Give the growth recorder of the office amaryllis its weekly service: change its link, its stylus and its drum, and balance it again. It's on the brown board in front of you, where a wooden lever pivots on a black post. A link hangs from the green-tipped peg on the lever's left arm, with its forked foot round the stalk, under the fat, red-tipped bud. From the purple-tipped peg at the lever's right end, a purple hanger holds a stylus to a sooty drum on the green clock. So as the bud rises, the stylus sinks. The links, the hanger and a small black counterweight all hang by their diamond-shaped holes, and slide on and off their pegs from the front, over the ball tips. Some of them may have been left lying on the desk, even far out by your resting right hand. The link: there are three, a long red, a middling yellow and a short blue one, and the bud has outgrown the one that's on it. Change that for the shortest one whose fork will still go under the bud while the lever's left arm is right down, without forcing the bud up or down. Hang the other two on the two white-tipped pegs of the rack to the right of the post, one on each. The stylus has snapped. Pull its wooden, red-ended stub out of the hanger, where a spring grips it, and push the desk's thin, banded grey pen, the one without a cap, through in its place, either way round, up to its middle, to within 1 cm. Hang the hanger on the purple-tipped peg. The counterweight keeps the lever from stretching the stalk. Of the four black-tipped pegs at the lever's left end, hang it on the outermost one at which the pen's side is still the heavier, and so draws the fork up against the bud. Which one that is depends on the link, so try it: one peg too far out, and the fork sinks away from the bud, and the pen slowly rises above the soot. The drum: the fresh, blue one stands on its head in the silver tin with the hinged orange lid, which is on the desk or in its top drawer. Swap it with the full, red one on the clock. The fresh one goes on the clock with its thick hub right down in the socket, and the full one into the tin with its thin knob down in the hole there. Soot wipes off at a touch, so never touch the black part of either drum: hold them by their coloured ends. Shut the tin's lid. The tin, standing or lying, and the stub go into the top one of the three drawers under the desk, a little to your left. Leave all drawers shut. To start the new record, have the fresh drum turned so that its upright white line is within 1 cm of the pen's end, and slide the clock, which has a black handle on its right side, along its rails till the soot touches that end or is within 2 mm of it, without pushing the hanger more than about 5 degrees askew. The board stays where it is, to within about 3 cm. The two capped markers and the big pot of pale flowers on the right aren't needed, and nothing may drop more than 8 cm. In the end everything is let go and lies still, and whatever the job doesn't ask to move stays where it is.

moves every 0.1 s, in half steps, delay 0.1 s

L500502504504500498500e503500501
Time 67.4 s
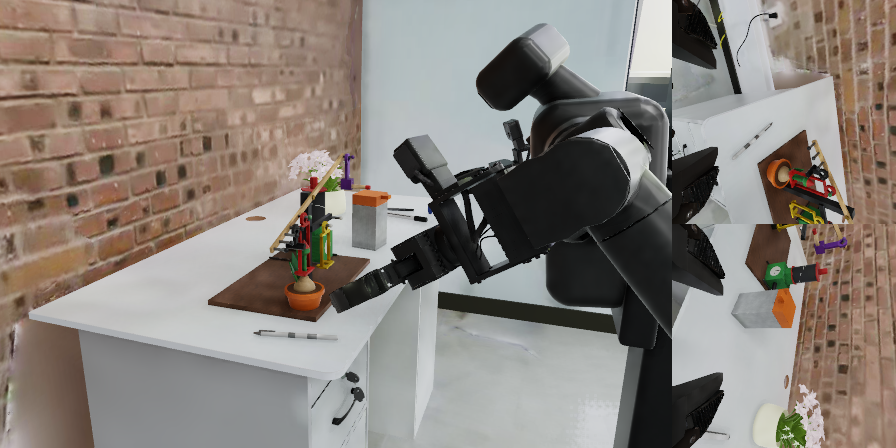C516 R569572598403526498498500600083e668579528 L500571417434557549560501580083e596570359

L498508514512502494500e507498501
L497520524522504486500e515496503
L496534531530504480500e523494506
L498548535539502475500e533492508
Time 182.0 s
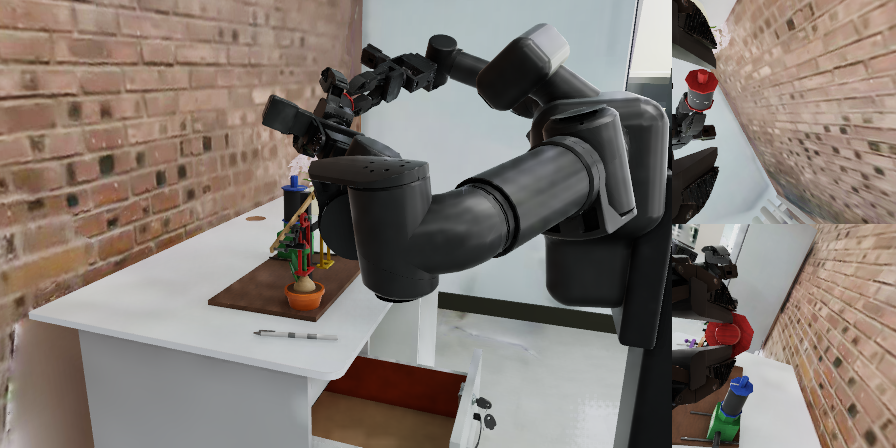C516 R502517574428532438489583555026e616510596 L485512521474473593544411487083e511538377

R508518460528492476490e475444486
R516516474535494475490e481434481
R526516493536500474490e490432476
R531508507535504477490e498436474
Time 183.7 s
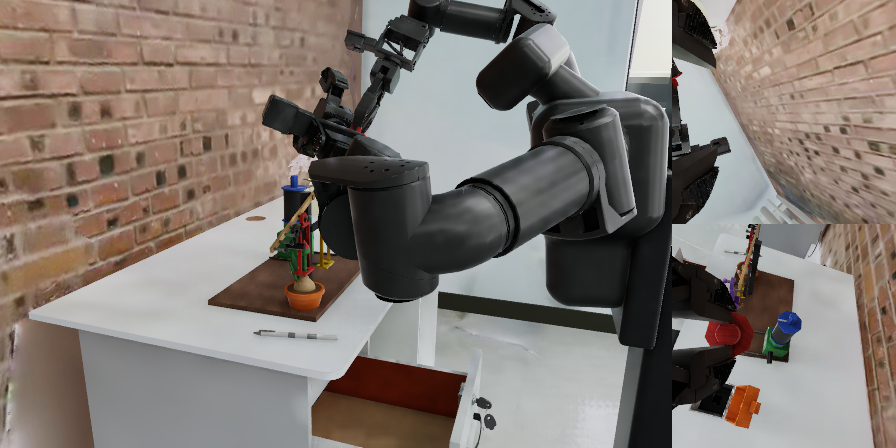C516 R510538570457588480516529594026e609478580 L485512521474473593544411487083e511538377

R546568564546510476490e495432429
R548546563537510481490e502448438
R536524544523506488490e500468462
R515508521509502495490e501488484
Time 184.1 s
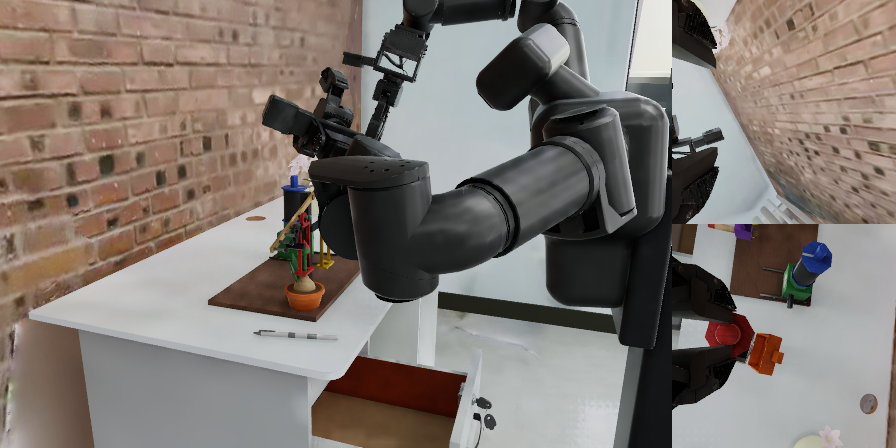C516 R518548581469595506524501597026e607467569 L485512521474473593544411487083e511538377

R503502505
hold
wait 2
L503494494501500506500e503498494
L513476477503502519500e513492477
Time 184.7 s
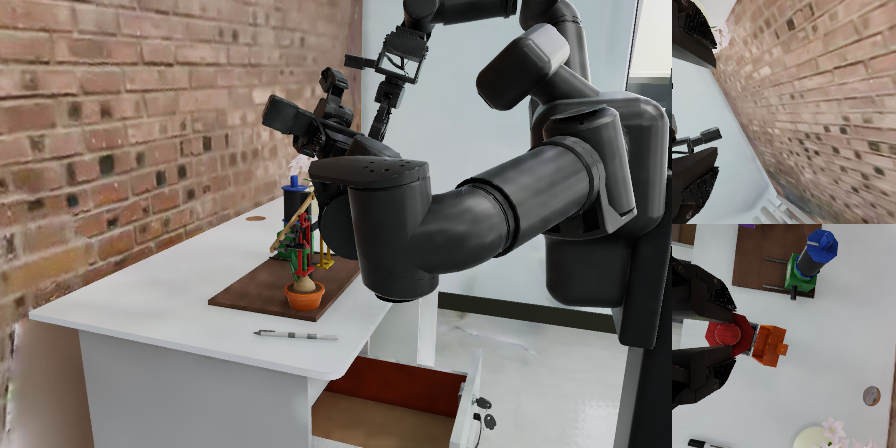C516 R518548581470595507524501597026e608466567 L485512520474473593545412487083e513538375

L530458453502506535500e529484456
L547448433499508550500e546476436
L562460420495508564500e561470426
L575490414485510571500e576466420
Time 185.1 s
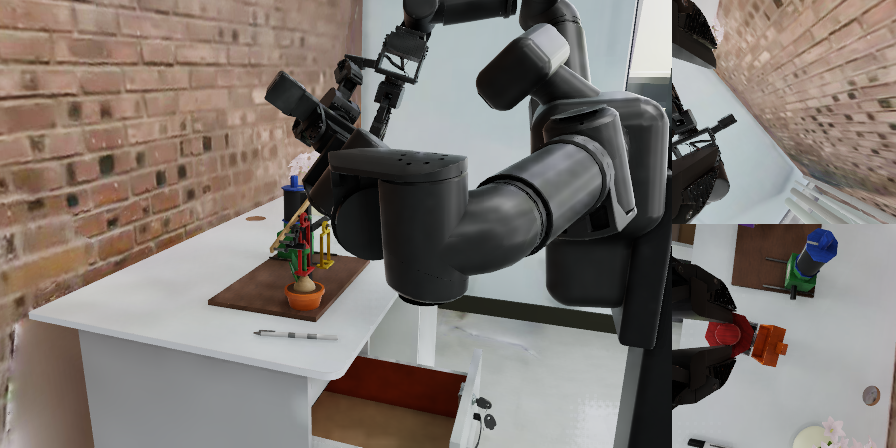C516 R518548581470595507524500597026e607466567 L494505508490468594571432484083e522534364

L576530411471510571500e592462421
L562572407457508569500e605458425
L542608399444504562500e615456434
L516628383437500553500e621458447
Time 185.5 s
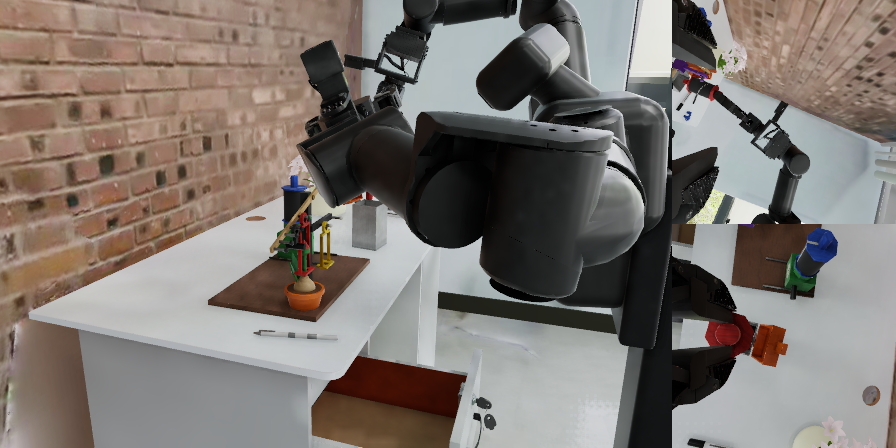C516 R518548581470595507524500597026e607466567 L507520488507497600595471493083e542525350

L495640368432494542500e621456460
L478634354431486531500e617460473
L475610351437484521500e604468484
L477580363447482514500e587474493
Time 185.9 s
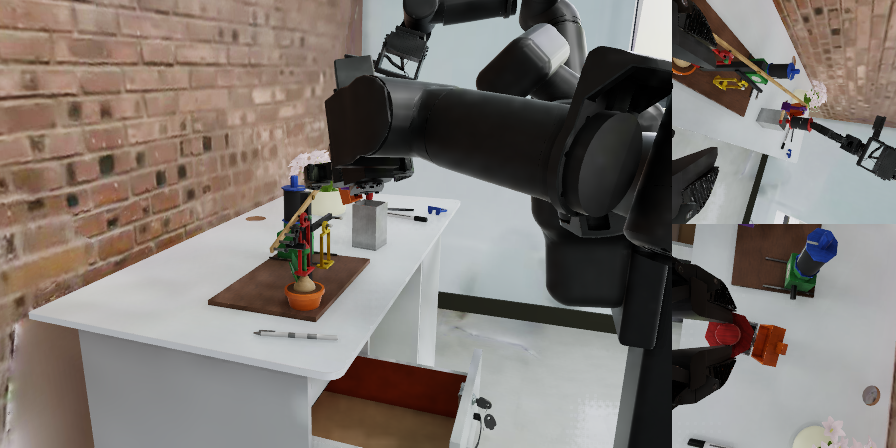C516 R518548581470595507524500597026e607466567 L504548458496546589599494508083e564518343

L482552392462484509500e564480498
L493526434478490505500e538490500
L499510476492496502500e514496502
hold
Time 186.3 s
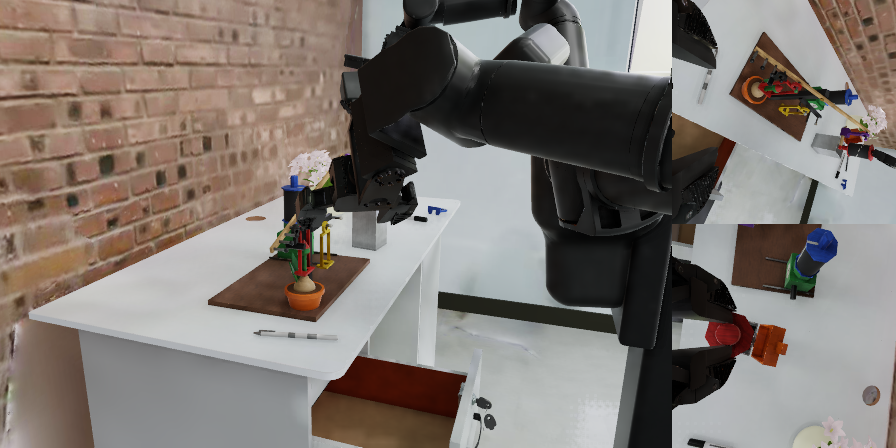C516 R518548581470595507524500597026e607466567 L501555443486561578598500517083e575515342

hold
hold
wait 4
R503512501
R504524500
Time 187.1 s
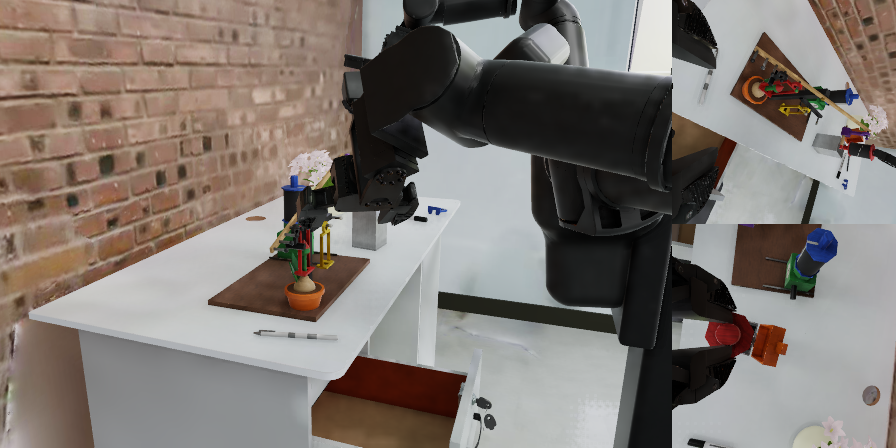C516 R518549582469595508524500597026e608466568 L501555443487561578599500517083e575515342

R508530498
R505530497
R503530496
R503532496
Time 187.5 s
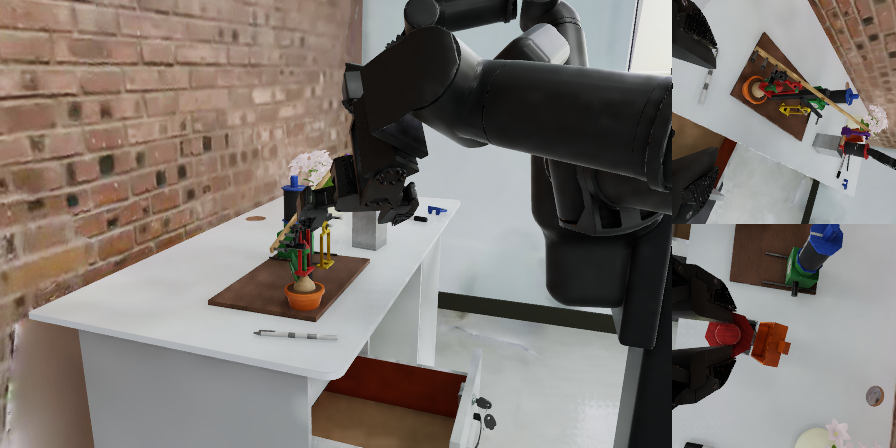C516 R518554582469595508524500597026e608467569 L501555443487561578599500517083e575515342

R504532498
R505532497
R504524495
R503524496
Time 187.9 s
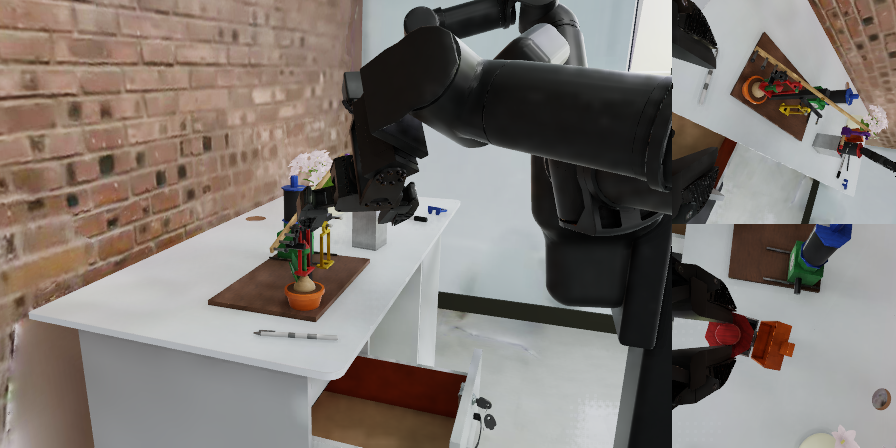C516 R519560582470595508524500597026e608469571 L501555443487561578599500517083e575515342

R501528497
R503532496
R503530496
R504526498
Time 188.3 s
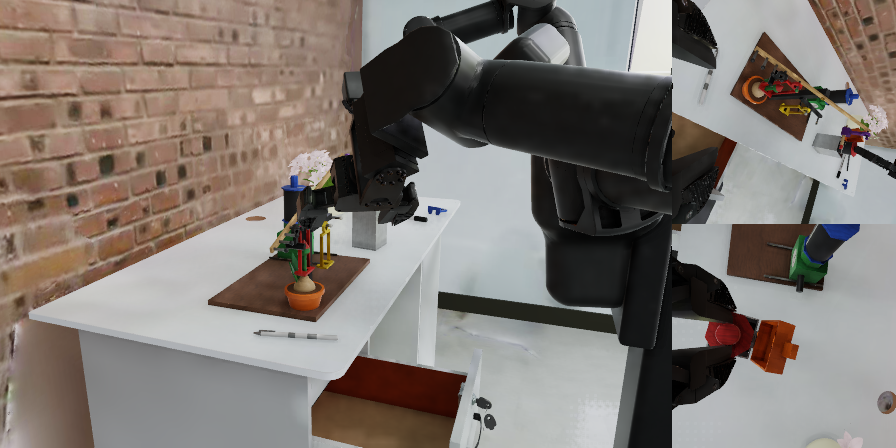C516 R518565582469595508524500597026e608470573 L501555443487561578599500517083e575515342

R505524497
R503520496
R503520496
R503518496
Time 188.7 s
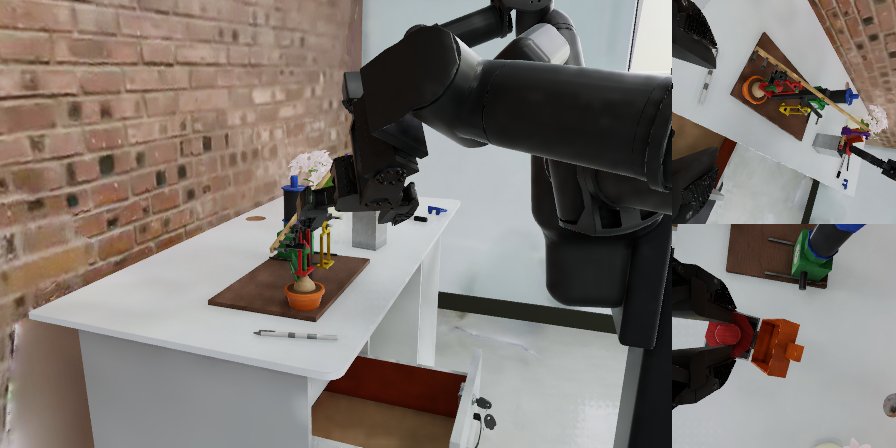C516 R518569582469595508524500597026e607472574 L501555443487561578599500517083e575515342

R503516496
R503514496
R504514498
R504514498
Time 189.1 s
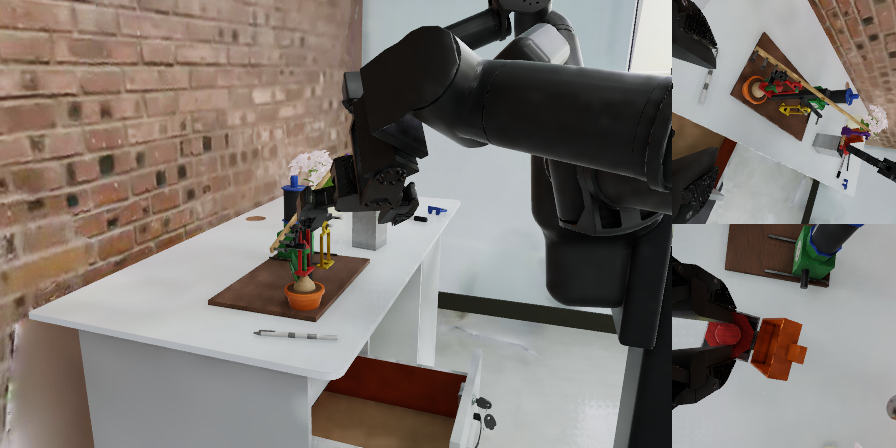C516 R518572582470595508524500597026e607473575 L501555443487561578599500517083e575515342

R501512497
R501512497
R503512496
R503510496
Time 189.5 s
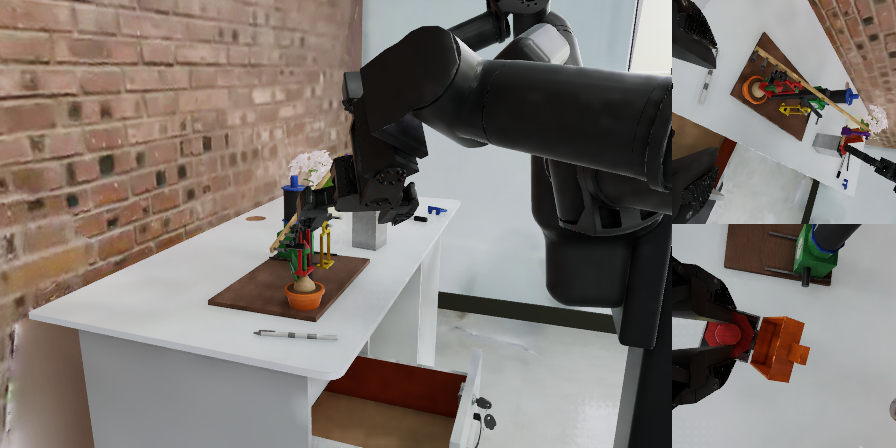C516 R518574582470595508524500597026e606473576 L501555443487561578599500517083e575515342

R503510496
R502512499
R504512498
R503512496
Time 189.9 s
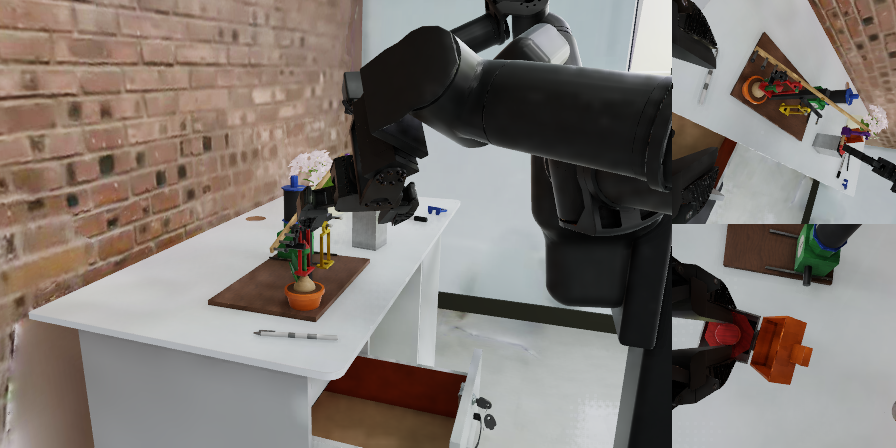C516 R518576582470595508524500597026e606474577 L501555443487561578599500517083e575515342

R503512496
R503510496
R503506496
R501504497
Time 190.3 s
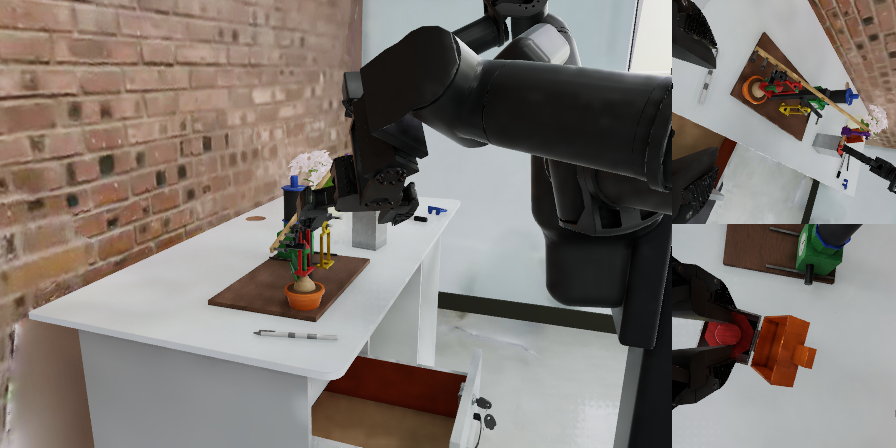C516 R518577582470595508524500597026e606475577 L501555443487561578599500517083e575515342

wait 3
R502502499497500499515
R502502499497500499515
R501502497498500501512
R501498497500500500506
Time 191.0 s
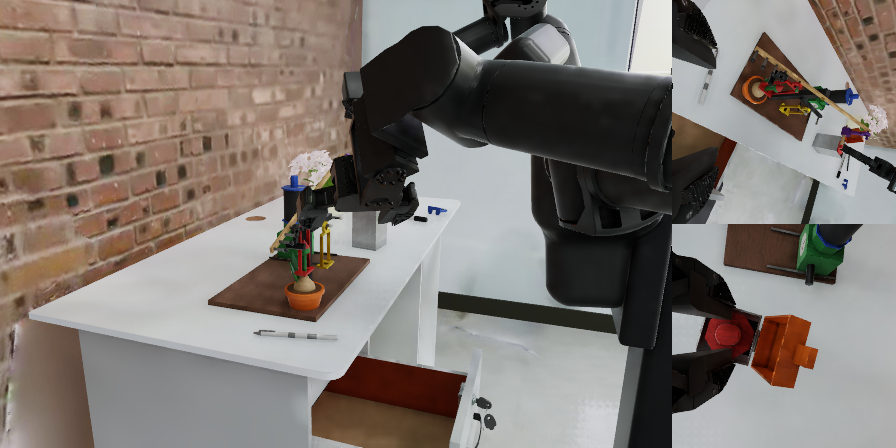C516 R518578582470595507524501597037e606475577 L501555443487561578599500517083e575515342

R502498499
hold
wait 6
R479464507509504509500e506484486
R439380522528514524500e518450448
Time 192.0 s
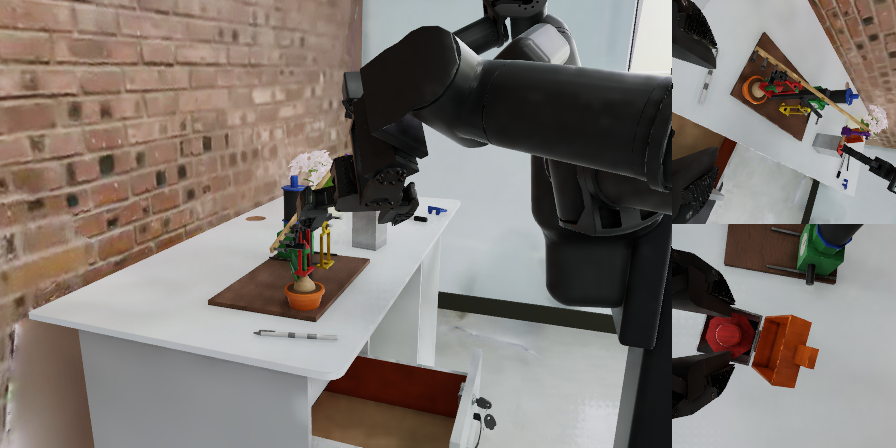C516 R517575582468594509526499597039e607472574 L501555443487561578599500517083e575515342

R423314529543520536500e529428417
R442334519536518531500e530442428
R479426504515508512500e517476467
R498488501
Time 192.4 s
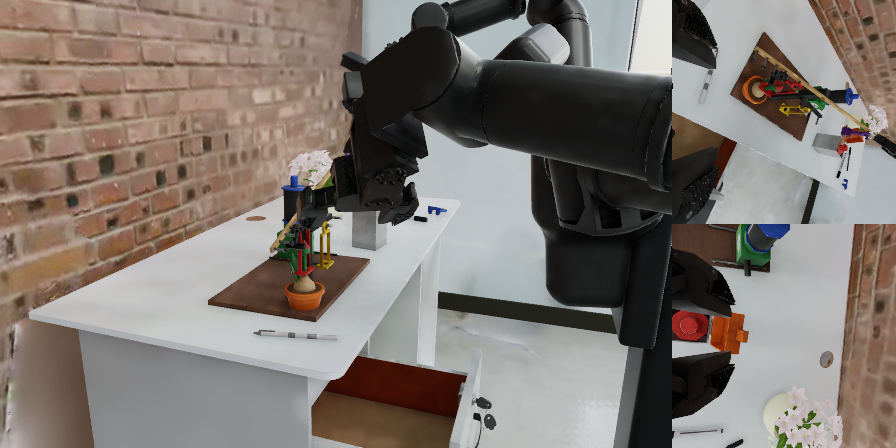C516 R506547586454582534538484591039e611464564 L501555443487561578599500517083e575515342

hold
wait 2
R496504502e496502502
R483506506499496498500e481506507
R465512511498490496500e461512511
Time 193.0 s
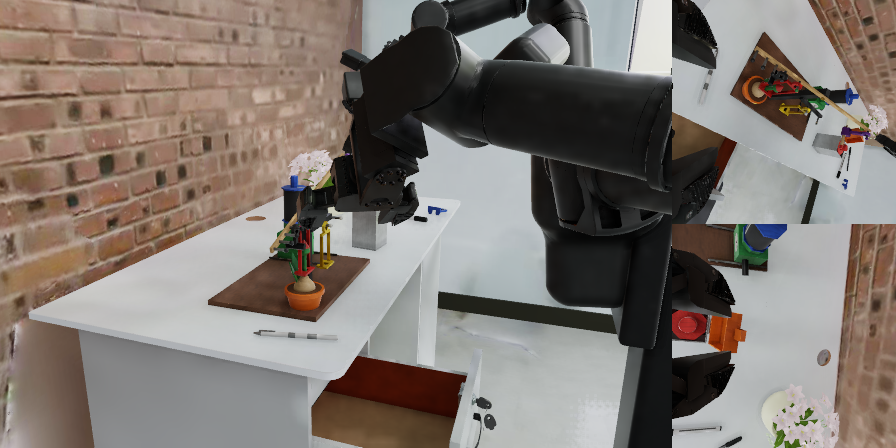C516 R505547587455583533537484591039e608464564 L501555443487561578599500517083e575515342

R451520514495488494500e442518514
R446530517493488490500e426526518
R441540521493490490500e418536520
R443552525489490488500e413546523
